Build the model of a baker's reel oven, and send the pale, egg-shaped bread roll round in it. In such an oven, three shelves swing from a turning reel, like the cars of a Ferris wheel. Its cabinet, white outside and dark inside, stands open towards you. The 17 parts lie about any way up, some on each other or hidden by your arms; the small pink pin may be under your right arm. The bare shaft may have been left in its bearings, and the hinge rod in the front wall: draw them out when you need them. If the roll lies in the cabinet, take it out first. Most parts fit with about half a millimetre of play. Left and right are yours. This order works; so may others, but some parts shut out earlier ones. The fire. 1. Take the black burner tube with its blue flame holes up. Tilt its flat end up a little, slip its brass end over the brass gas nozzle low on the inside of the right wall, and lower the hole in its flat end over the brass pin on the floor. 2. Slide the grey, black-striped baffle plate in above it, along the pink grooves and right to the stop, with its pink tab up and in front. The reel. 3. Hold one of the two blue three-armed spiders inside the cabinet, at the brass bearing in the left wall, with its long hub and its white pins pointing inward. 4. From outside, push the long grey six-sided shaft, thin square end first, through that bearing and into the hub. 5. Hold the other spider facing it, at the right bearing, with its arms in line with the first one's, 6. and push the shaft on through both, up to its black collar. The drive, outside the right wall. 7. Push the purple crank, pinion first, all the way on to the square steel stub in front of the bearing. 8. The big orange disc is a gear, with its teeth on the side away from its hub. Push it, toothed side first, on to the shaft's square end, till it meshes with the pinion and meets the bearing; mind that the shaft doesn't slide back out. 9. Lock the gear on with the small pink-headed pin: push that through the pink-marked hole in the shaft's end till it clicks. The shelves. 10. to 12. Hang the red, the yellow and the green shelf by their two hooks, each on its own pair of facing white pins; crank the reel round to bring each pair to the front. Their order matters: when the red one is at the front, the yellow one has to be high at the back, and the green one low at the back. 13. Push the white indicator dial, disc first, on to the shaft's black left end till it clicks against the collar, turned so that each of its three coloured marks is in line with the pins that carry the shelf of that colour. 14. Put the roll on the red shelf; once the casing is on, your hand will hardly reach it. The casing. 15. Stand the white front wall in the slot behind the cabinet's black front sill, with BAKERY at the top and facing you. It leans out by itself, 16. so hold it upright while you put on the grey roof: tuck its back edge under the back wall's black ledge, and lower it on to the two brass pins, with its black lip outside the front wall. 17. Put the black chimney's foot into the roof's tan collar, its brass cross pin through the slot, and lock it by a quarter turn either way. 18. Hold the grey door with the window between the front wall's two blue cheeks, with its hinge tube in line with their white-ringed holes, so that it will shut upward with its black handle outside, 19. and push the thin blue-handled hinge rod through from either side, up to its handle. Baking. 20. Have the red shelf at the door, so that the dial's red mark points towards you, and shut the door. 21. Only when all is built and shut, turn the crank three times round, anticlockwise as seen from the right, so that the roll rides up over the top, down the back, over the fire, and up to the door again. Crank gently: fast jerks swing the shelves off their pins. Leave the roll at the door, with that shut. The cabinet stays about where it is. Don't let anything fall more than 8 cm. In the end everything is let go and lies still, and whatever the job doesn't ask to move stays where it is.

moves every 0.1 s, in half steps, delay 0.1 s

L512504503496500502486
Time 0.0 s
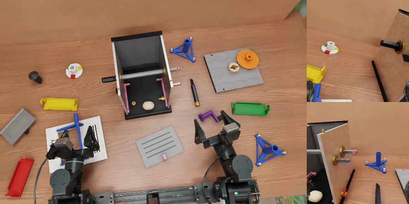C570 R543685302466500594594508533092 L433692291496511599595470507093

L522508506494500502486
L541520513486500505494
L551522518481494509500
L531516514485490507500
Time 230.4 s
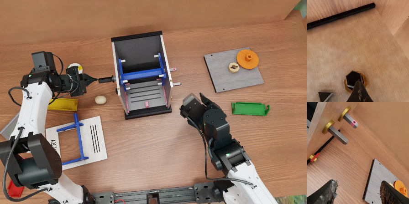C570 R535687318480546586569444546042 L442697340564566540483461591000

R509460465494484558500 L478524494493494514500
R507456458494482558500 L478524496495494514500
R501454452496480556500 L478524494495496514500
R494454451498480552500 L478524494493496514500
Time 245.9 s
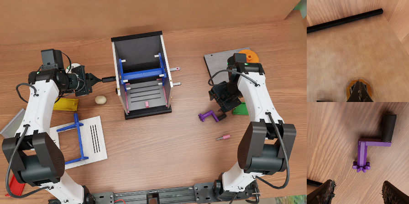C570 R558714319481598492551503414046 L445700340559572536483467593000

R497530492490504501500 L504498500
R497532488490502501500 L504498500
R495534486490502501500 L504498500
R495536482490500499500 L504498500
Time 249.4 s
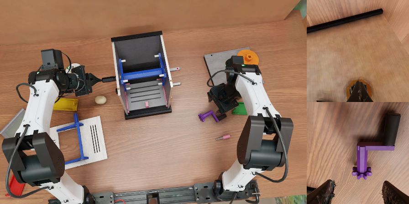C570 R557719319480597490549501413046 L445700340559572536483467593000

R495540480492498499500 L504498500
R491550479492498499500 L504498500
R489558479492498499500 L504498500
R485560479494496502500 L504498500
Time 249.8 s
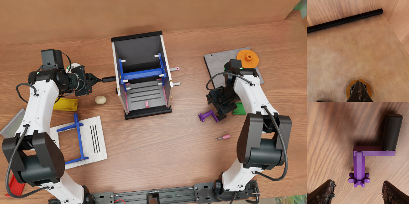C570 R557725318480597489549500413046 L445700340559572536483467593000

R485556481494496502500 L504498500
R485548481492498501500 L504498500
R487532483494498500500 L504498500
R487528485 L504498500
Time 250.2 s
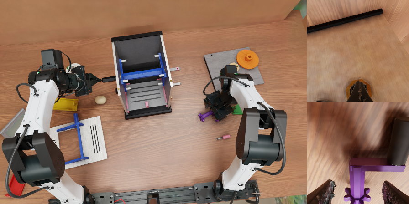C570 R556733317480597488549500413046 L445700340559572536483467593000

R487528485 L504498500
R489524485 L504498500
R491524483494498500500 L504498500
R491522487 L504498500
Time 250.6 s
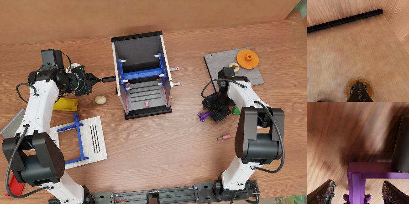C570 R555735316480597488550500413046 L445700340559572536483467593000

R491520487 L504498500
R491518485494498500500 L504498500
R493516487 L504498500
R493514487 L504498500
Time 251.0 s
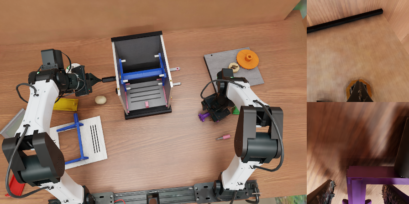C570 R555737316480597488550500413046 L445700340559572536483467593000

R493512487 L504498500
R494506496498498500500 L504498500
R494502502500500500500 L504498500
R494502502 L504498500
R494502502 L504498500
R494502502 L504498500
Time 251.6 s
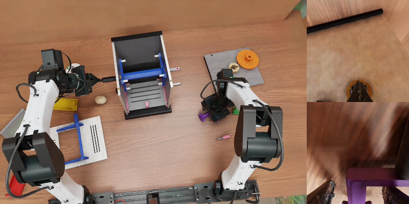C570 R555737316480597488549499413046 L445700340559572536483467593000

R494502502 L504498500
R494502502 L504498500
L504498500
L504498500
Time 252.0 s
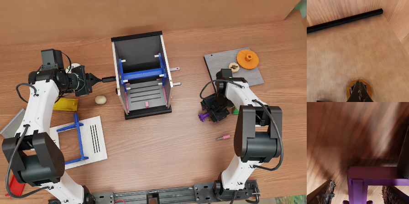C570 R554738316480597488550499413046 L445700340559572536483467593000

L504498500
L504498500
L504498500
R500498502500498500460 L504498500
R500498502500498500460 L504498500
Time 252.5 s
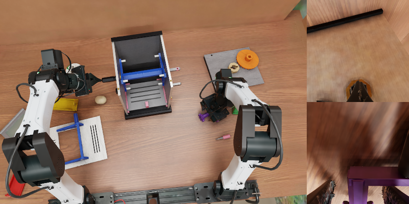C570 R554738316480597487550499413035 L445700340559572536483467593000

R502498502502498500477 L504498500
R502498502502500500485 L504498500
R502498502500500500485 L504498500
R502498500500500500485 L504498500
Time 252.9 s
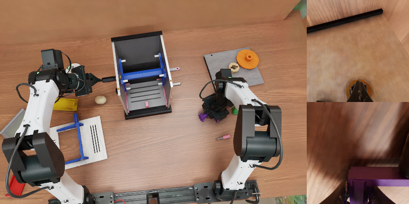C570 R554738316480597488550499413017 L445700340559572536483467593000

R502498502 L504498500
R502498502 L504498500
L504498500
L504498500
L504498500
L504498500
L504498500
L504498500
L504498500
L504498500
R500494500 L504498500
R502488500 L504498500
R500474500 L504498500
R500462498 L504498500
R495442510504504498490 L504498500
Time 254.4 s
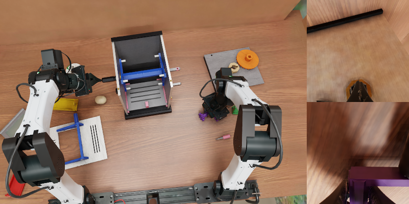C570 R554737316480597486550498413017 L445700340559572536483467593000

R490424521508506499490 L504498500
R481408543514516495490 L504498500
R470400556517522493490 L504498500
R461396567517530493490 L504498500
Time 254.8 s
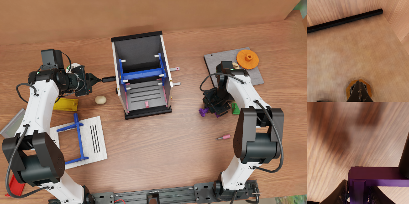C570 R552727320480597488547499412017 L445700340559572536483467593000

R459394573517538491490 L504498500
R457400573517540491490 L504498500
R459412567513542489490 L504498500
R462440549505538490490 L504498500
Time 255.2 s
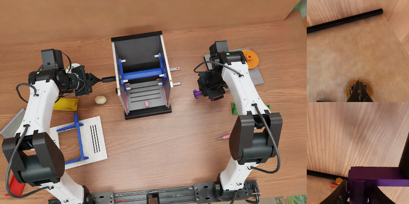C570 R544709333481598501533508406017 L445700340559572536483467593000

R465460536503532490490 L504498500
R477482516499524492490 L504498500
R484490505498516494490 L504498500
R490498499498512494490 L504498500
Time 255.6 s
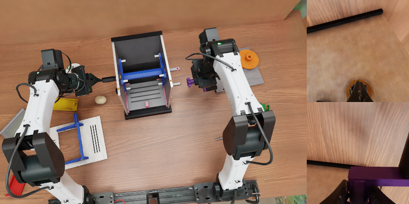C570 R537702340484598507521510403017 L445700340559572536483467593000

R494500498498508494490 L504498500
R494500496498504494490 L504498500
R494502496498504494490 L504498500
R498502496498502494490 L504498500
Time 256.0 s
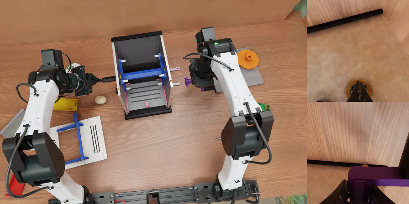C570 R535702340484599507518510402017 L445700340559572536483467593000

R500502496 L504498500
R502502498 L504498500
R504502496 L504498500
R504502496 L504498500
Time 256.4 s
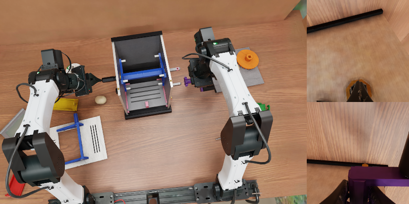C570 R535702340485599507518510402017 L445700340559572536483467593000

R502502496 L504498500
R502502496 L504498500
R504502496 L504498500
R504502494 L504498500
R504502494 L504498500
R504502494 L504498500
R504502494 L504498500
R504502494 L504498500
R502502496 L504498500
hold
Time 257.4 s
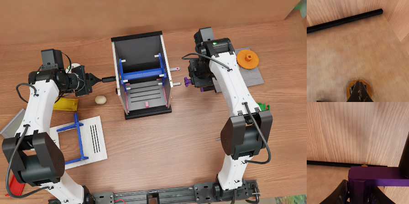C570 R535702340486599507517509402017 L445700340559572536483467593000

L504498500
L504498500
hold
R498500498 L504498500
L504498500
R494500496498500502490 L504498500
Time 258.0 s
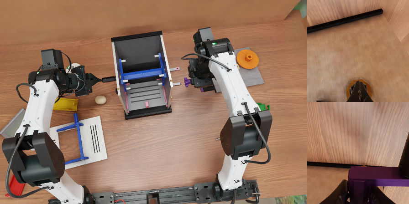C570 R535702339487599506517509402017 L445700340559572536483467593000

R490500495 L504498500
R488500495 L504498500
R486498495498500504490 L504498500
R488498495 L504498500
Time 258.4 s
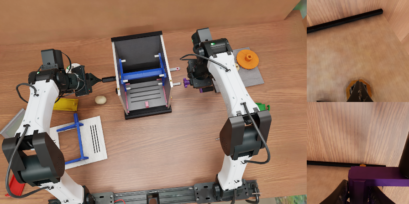C570 R534702339487599506518508402017 L445700340559572536483467593000

R490498497 L504498500
R490498501 L504498500
R492498501 L504498500
R494498502 L504498500
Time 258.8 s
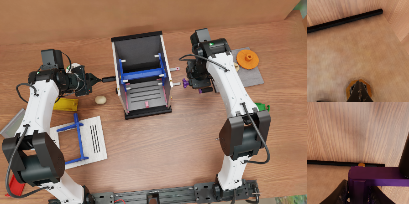C570 R533702338487599505517507402017 L445700340559572536483467593000

R494498502 L504498500
R494498502 L504498500
R494498502 L504498500
R494498500 L504498500
R494498500
R494498500 L504498500
R494500500 L504498500
R494498500 L504498500
R496498500 L504498500
R496498500 L504498500
R496498500 L504498500
R496498502 L504498500
R496498500 L504498500
R496500502 L504498500
L504498500
L504498500
R496500500 L504498500
R494500500 L504498500
R492500499 L504498500
R490500499 L504498500
R490500499 L504498500
R492500499 L504498500
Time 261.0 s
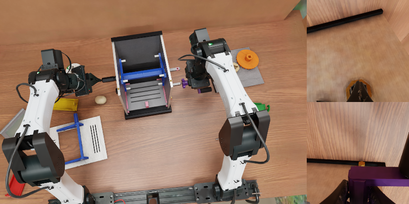C570 R532702338487599505517507402017 L445700340559572536483467593000

R492500499 L504498500
R492500499 L504498500
R490500499 L504498500
R490500499 L504498500
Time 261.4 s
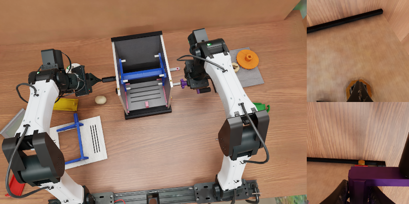C570 R531702338487599505517507402017 L445700340559572536483467593000

R490500501 L504498500
R492500501 L504498500
R490500499 L504498500
R490500499 L504498500
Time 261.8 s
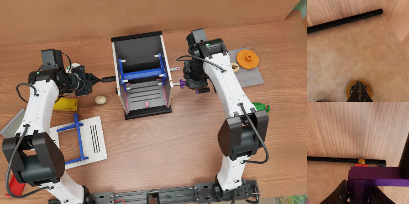C570 R530702338486599505517507402017 L445700340559572536483467593000

R488500499 L504498500
R486500499 L504498500
R486500499 L504498500
R486500499 L504498500
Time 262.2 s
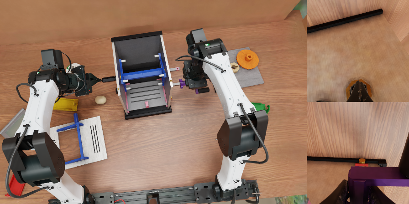C570 R530702338487599505516507402017 L445700340559572536483467593000

R486500499 L504498500
R486500499 L504498500
R486500499 L504498500
R486502499 L504498500
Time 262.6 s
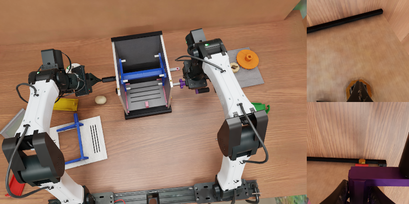C570 R530702338487599505516507402017 L445700340559572536483467593000

R486500499 L504498500
R486502497 L504498500
R486502497 L504498500
R486502497 L504498500
R486502495 L504498500
R486502495 L504498500
R484506499496496506490 L504498500
R482508501493494508490 L504498500
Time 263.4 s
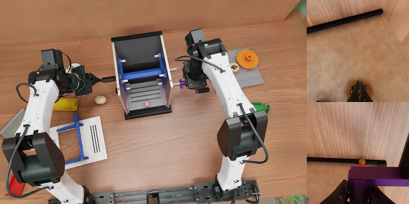C570 R530701338488599505516507402017 L445700340559572536483467593000

R482510497495494508490 L504498500
R483510491497494508490 L504498500
R491502489500496506490 L504498500
R495494490504496506490 L504498500
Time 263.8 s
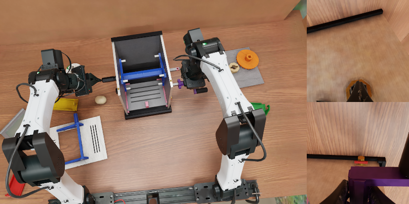C570 R528702337486599503517506402017 L445700340559572536483467593000

R501494488 L504498500
R509492487 L504498500
R509496493500500498490 L504498500
R506498498
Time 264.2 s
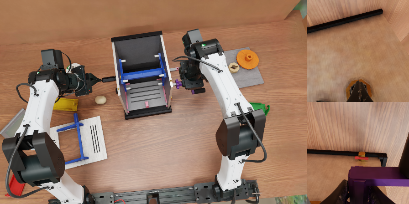C570 R526702337483599504518507402017 L445700340559572536483467593000

R506498500 L504498500
R506500502500500498490 L504498500
R504504504498500498490 L504498500
R508500503 L504498500
R510498501502500500490 L504498500
R512498501 L504498500
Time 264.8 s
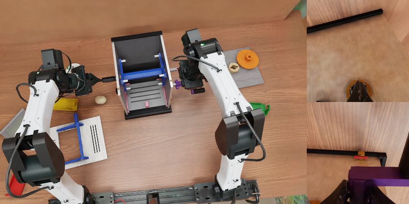C570 R526702337484599503519506402017 L445700340559572536483467593000

R514498499 L504498500
R514498499 L504498500
R514498499 L504498500
R514498499 L504498500
R514498499 L504498500
R514498499 L504498500
R514498499 L504498500
R514500497 L504498500
R510498497 L504498500
R510500497 L504498500
R510500497 L504498500
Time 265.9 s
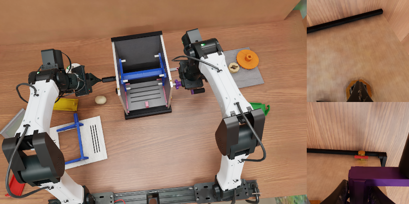C570 R526702337483599503518506402017 L445700340559572536483467593000

R510498497 L504498500
R510498497 L504498500
R510498497 L504498500
R510498497 L504498500
R510500497 L504498500
R510498497 L504498500
R508498497 L504498500
R508498497 L504498500
R508498497 L504498500
R508498497 L504498500
R508498499 L504498500
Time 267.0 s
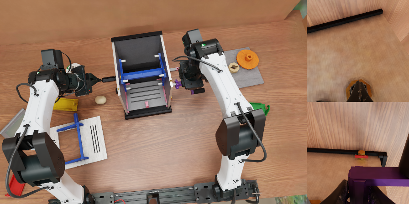C570 R526702337482598503519507402017 L445700340559572536483467593000

R506498498 L504498500
R506498498 L504498500
R508498501500500496507 L504498500
R510500501500502494500 L504498500
R502500500500502494500 L504498500
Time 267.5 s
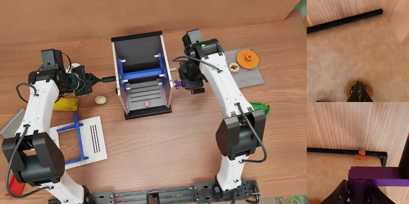C570 R526702337482598504519507402017 L445700340559572536483467593000

R494498498500502494500 L504498500
R488498497 L504498500
R484498497 L504498500
R478498494 L504498500
R470498494 L504498500
R464498493500500500500 L504498500
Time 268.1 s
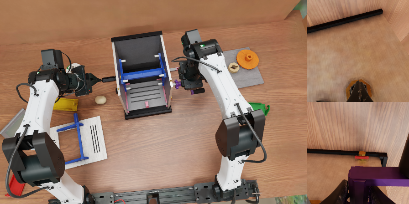C570 R525702337484599504518507402017 L445700340559572536483467593000

R460498493 L504498500
R460498493 L504498500
R462498493 L504498500
R464498493 L504498500
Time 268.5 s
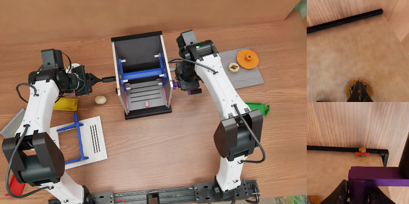C570 R522702336485599505518508402017 L445700340559572536483467593000

R465498491 L504498500
R461498491498498504500 L504498500
R457498491 L504498500
R457498491 L504498500
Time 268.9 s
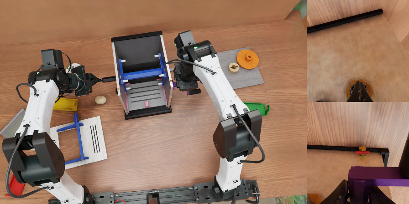C570 R522702336485599505517508402017 L445700340559572536483467593000

R457498491498498504500 L504498500
R462498493498498504500 L504498500
R468498494498498504500 L504498500
R472498496498498504500 L504498500
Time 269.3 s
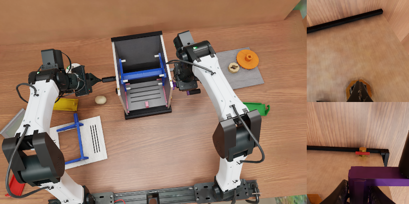C570 R522702336487599506517508402017 L445700340559572536483467593000

R478500496 L504498500
R480500497 L504498500
R484500499 L504498500
R488500499 L504498500
R486500499 L504498500
R486500499 L504498500
R486500499 L504498500
R486500499 L504498500
R486500499 L504498500
R486500499 L504498500
R488500499 L504498500
R488500499 L504498500
R488500499 L504498500
R488500499 L504498500
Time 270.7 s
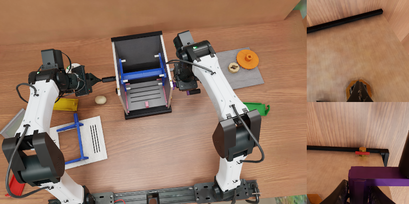C570 R522702336486599505517508402017 L445700340559572536483467593000

R488500499 L504498500
R490500499 L504498500
R492500499
R492500499 L504498500
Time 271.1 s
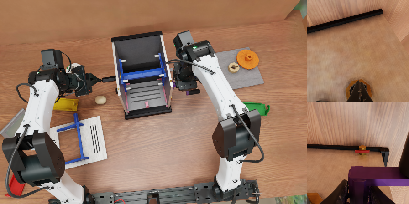C570 R521702336486599505517507402017 L445700340559572536483467593000

R492500499 L504498500
R492500499 L504498500
R494500500 L504498500
R494500502 L504498500
R494500500 L504498500
R494500500 L504498500
R494500500 L504498500
R494500500 L504498500
R494500500 L504498500
R494500500 L504498500
R494500500 L504498500
R494500500500500500523 L504498500
R494500500500500500523 L504498500
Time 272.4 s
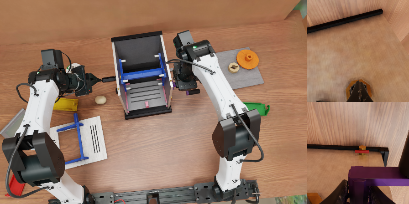C570 R520702336485599504518507402022 L445700340559572536483467593000

R502500502500502498513 L504498500
R517502509500504494500 L504498500
R517502509502504494500 L504498500
R517504511502504494500 L504498500
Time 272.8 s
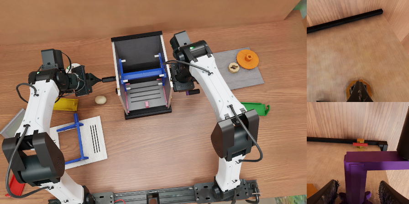C570 R518701335483599503519506402039 L445700340559572536483467593000

R517504511502504494500 L504498500
R519504509502504494500 L504498500
R517504511502504494500 L504498500
R517504511502504494500 L504498500
R519500511502504494500 L504498500
R519494511502504494500 L504498500
R521480510504504496500 L504498500
R523468510506504496500 L504498500
R525452512514504497500 L504498500
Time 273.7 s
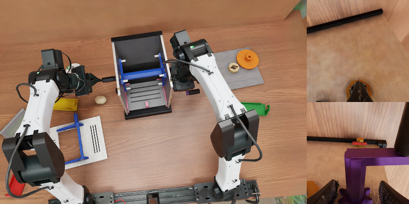C570 R518700334483599502519506402039 L445700340559572536483467593000

R527438516522504498500 L504498500
R537428521532502498500 L504498500
R546416529542498499500 L504498500
R569432543544492495518 L504498500
